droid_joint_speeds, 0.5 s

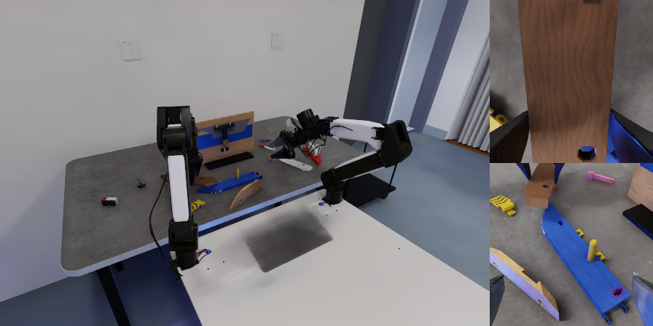R joints 12 40 31 -27 -41 -27, 208 -146 170, 45 75 -49, 86 -51 0, 87. L joints -25 107 85 -66 1 -78, 319 150 70, -2 -2 -100, 80 -60 0, 54. Camera -577 430 666, 75 -43 -49, -50 -87 0

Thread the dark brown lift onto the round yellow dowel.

[0.00, 0.00, 0.00, 0.00, 0.00, 0.00, 0.00, -0.34, 0.16, 0.27, -0.11, -0.01, -0.79, 0.85]
